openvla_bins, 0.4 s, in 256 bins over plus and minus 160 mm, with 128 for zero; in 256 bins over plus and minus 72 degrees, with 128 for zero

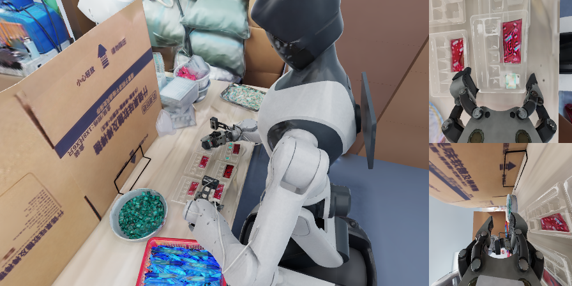R -56 0 1245, -95 25 -17, 6 68 73, 34. L -20 267 1145, 14 5 99, 94 30 -15, 109. Camera 1027, -1 -69 -72

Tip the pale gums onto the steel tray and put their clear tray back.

128 128 128 128 128 128 72 128 128 132 131 127 126 233
